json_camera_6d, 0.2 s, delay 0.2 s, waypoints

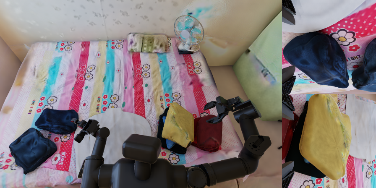R 449 158 1167, -64 42 64, 3 -82 57, 82. L -511 250 1302, -70 10 71, -58 -66 -48, 82. Camera 1296, 1 -57 -82
{"right": {"position": [0.449, 0.158, 1.167], "rotation": [-0.765, -0.382, -0.518, 0.027, -0.823, 0.568], "gripper": 0.082}, "left": {"position": [-0.511, 0.250, 1.302], "rotation": [-0.421, 0.746, -0.517, -0.579, -0.659, -0.479], "gripper": 0.082}}

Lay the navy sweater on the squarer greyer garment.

{"right": {"position": [0.449, 0.157, 1.167], "rotation": [-0.766, -0.382, -0.518, 0.027, -0.823, 0.567], "gripper": 0.082}, "left": {"position": [-0.513, 0.250, 1.302], "rotation": [-0.429, 0.742, -0.515, -0.581, -0.663, -0.471], "gripper": 0.082}}
